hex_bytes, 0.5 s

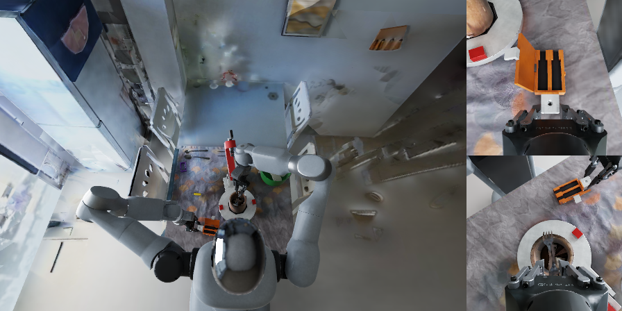R 62 1238 476, -6 96 -27, -84 10 53, 25. L -159 1407 327, 40 91 -6, -16 1 -99, 30. Camera 1425, 2 87 50, 100 -2 0

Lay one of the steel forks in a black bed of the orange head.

7D07E597A8227F47C0C2B800800800800800800FFF
